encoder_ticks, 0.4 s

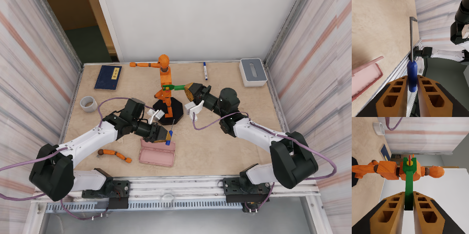R joints 27 77 38 40 -25 -90, 336 -52 281, 61 79 0, -1 0 100, 14. L joints -33 73 44 -24 55 -35, 164 33 178, -18 -87 -45, -20 -42 89, 15. Camera -171 4 939, 50 -1 -87, -2 -100 0
2360,2924,2479,2499,1769,1020,14,1669,2882,2551,1771,2679,1652,15

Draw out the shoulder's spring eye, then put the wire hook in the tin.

2357,2923,2479,2497,1770,1020,0,1620,2957,2677,1477,2567,1937,0
